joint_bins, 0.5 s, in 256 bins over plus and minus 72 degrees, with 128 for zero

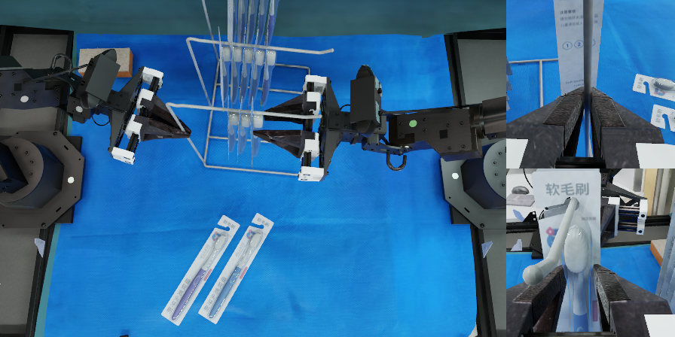R joints -3 -3 43 1 -39 -1, 33 9 239, 8 100 -3, 100 -8 -1, 19. L joints 34 -20 63 73 -50 -49, 44 135 179, -25 -93 -26, -97 26 2, 2. Camera -162 28 768, 24 -1 -97, 0 -100 1

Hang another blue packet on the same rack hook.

129 127 129 130 128 127 133 128 128 128 128 128 128 0
